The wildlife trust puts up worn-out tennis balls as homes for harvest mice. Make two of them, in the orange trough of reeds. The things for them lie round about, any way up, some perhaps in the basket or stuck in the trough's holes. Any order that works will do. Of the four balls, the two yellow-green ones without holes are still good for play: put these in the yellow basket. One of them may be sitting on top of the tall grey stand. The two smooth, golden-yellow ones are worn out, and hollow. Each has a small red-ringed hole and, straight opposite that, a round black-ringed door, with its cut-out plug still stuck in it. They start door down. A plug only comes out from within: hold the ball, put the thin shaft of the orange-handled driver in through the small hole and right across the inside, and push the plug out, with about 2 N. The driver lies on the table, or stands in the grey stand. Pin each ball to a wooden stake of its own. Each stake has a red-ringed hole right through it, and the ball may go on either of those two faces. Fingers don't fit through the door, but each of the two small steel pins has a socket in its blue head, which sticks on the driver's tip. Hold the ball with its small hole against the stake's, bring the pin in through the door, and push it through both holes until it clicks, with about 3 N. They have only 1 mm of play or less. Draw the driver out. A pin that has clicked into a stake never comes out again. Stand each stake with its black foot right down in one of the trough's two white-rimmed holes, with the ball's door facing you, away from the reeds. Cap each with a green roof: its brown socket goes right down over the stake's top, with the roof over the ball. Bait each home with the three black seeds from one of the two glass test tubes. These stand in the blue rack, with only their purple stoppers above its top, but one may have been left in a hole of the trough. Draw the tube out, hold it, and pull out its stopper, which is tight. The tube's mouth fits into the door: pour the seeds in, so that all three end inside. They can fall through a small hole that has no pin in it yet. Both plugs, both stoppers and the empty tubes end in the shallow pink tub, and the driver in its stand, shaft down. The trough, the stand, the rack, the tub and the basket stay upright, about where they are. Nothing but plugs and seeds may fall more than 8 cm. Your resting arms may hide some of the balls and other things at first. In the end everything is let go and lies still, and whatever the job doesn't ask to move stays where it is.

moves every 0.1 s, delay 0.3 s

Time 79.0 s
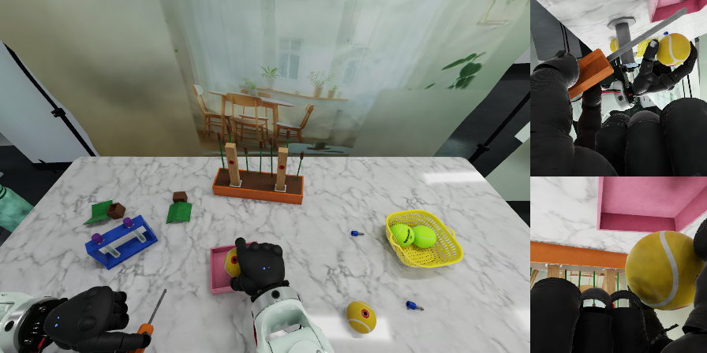C547 R489633298442578524491523403060e568593196 L448621260568569475572443539019e379549218

L511483496489490488490
L512483498489490489490
L512483500489490489490
L512483502489490488490
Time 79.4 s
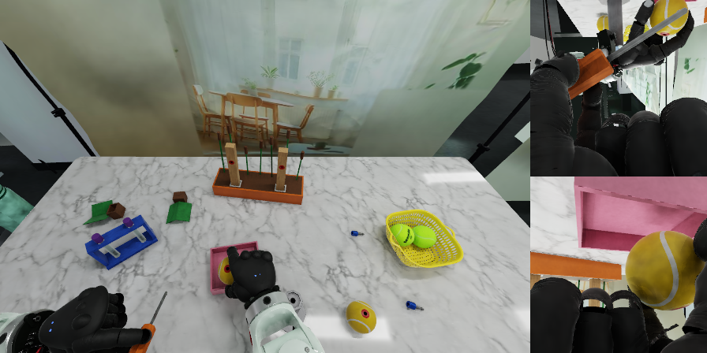C547 R486639297442579521497524403060e567594198 L452614260581555477557439555019e378548216

L513485503489490488490
L513485504489490489490
L514486507489490489490
L514486508489490488490e502509491
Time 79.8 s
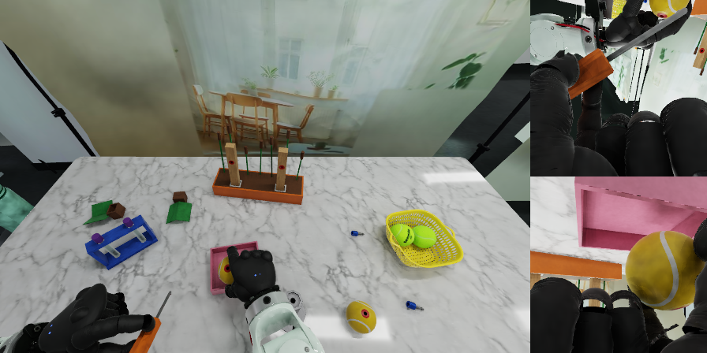C547 R486639297442579521497524403060e567594198 L456607261592537484536441572019e378548214

L514488509490490488490e503511490
L513488511490490488490
L514489513489490488490
L514489514490490488490
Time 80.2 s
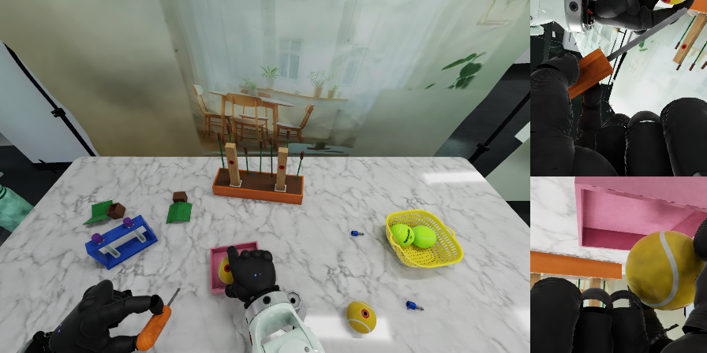C547 R486639297442579521497524403060e567594198 L461601266598519495514450585019e378550212

L514490513490490488490
L514491514490489488490
L514492515490490488490e509518491
L514492516490490487490e511520490
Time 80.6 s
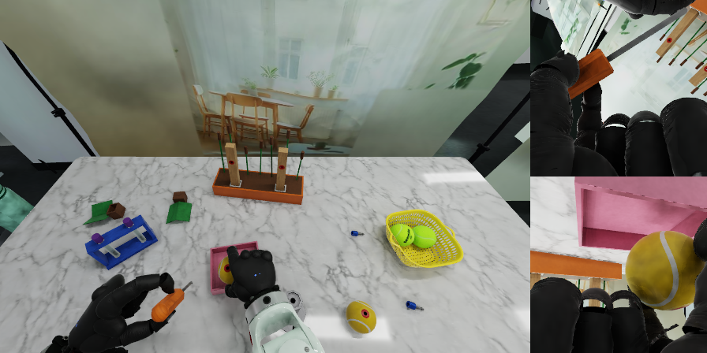C547 R486639297442579521497524403060e567594198 L466597272600502509493463593019e380554210

L512494516489489487490
L514495516489489488490
L513500515492492491490
L511503512495495493490
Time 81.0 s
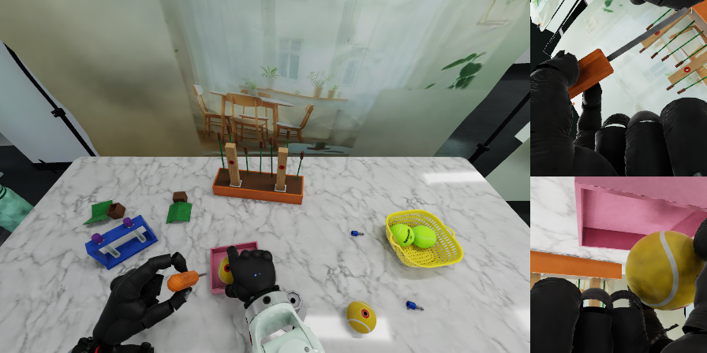C547 R486639297442579521497524403060e567594198 L471595279596488526472481594019e384561208

L507505511497496495490e514517493
L505503507498497497490e510512491
L501506503
L501508502
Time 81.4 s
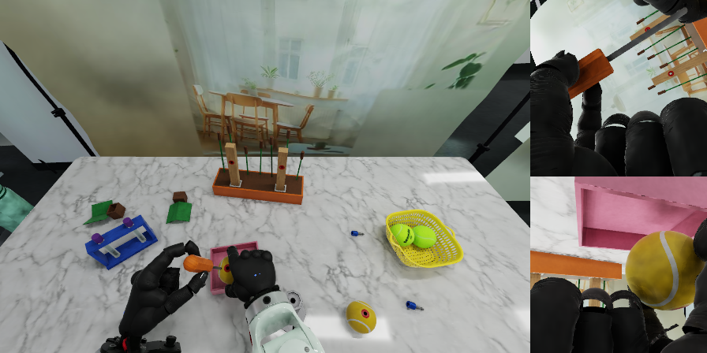C547 R486639297442579521497524403060e567594198 L475595285591480537461495592019e389568207

L501508503
L501507503
L501507503
L501507502e506506494
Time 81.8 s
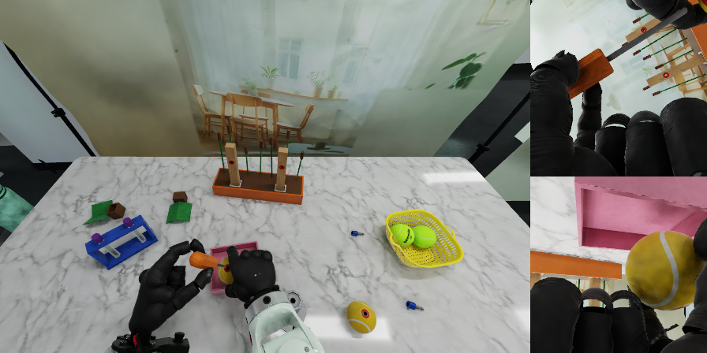C547 R486639297442579521497524403060e567594198 L476597286589479540459497591019e392572205

L501504501e505505494
L499502500
hold
hold
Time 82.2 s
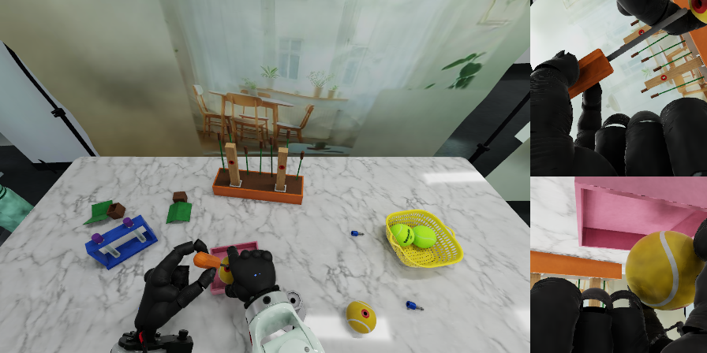C547 R486639297442579521497524403060e567594198 L477600287589479539459497591019e394574205

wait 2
L500502500
L499504500
L499504501
L500503501
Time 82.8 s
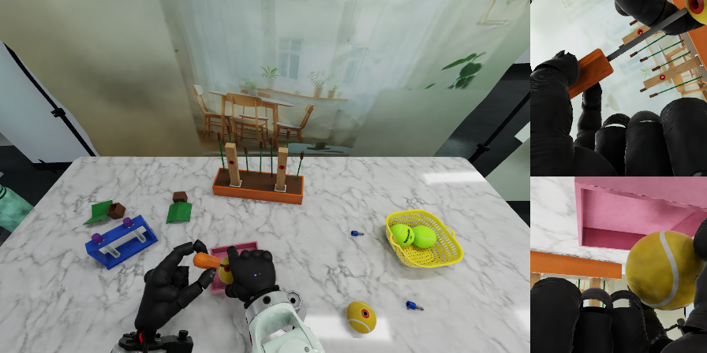C547 R486639297442579521497524403060e567594198 L477600287589479540459497591019e394574204

L501503501
L501503501
L501504501
L501505502e505504495
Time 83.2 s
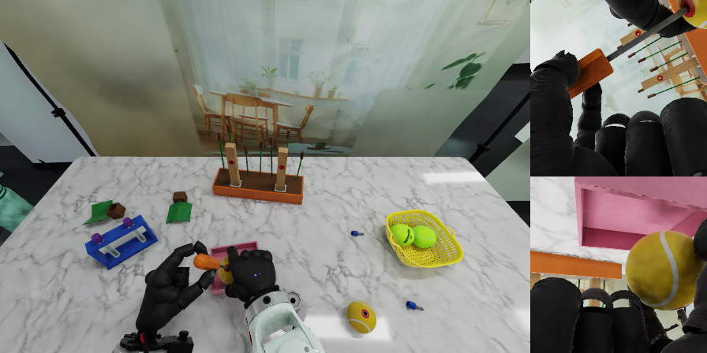C547 R486639297442579521497524403060e567594198 L477602288589479540459497591019e395575204

L501506502e506505494
L500507502
L500506502
L501505502
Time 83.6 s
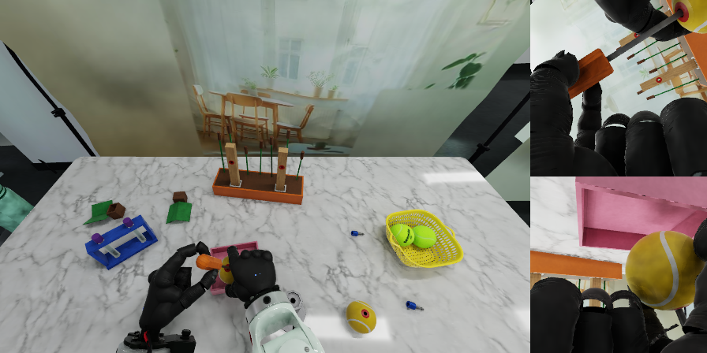C547 R486639297442579521497524403060e567594198 L477603288589479539459497591019e396576203

L501506502
L501505502
L501506502
L501506502
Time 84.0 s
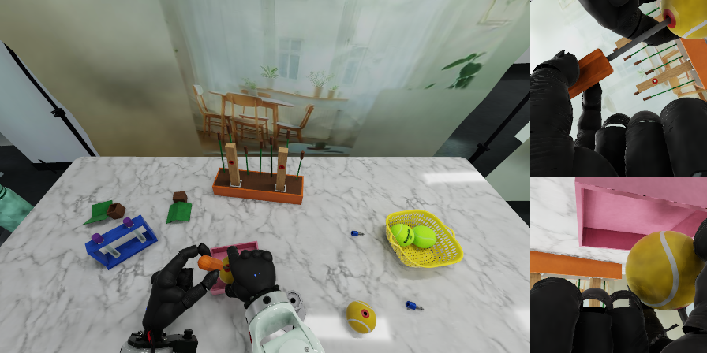C547 R486639297442579521497524403060e567594198 L477606289589479540459497591019e398578203

L501505502
L502505502
L502506502
L501506502
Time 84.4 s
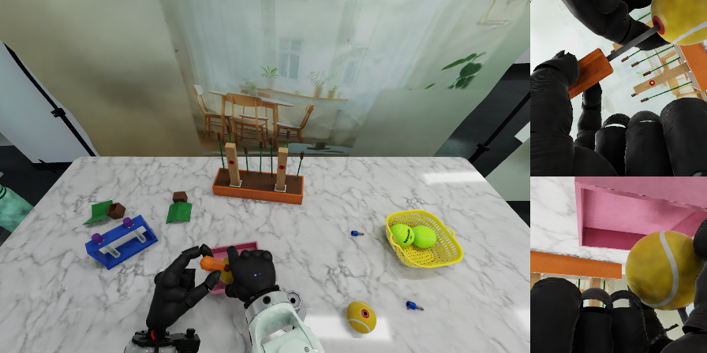C547 R486639297442579521497524403060e567594198 L478608289589479540459497591019e399579203

L501506502
L501506502e506505497
L501505502e506504497
L500506502
